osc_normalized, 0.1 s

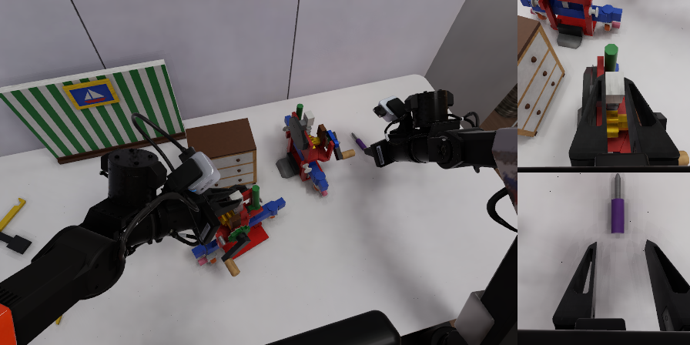R 428 -348 36, 61 13 -78, 19 -98 -1, 38. L 315 0 169, 27 -83 -49, -95 -31 0, 14. Camera 58 25 663, 51 -13 -85, -26 -97 0

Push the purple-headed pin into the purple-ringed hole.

[0.026, 0.007, -0.028, 0.000, -0.011, 0.007, 0.35, 0.000, 0.000, 0.000, 0.000, 0.000, 0.000, 1.00]
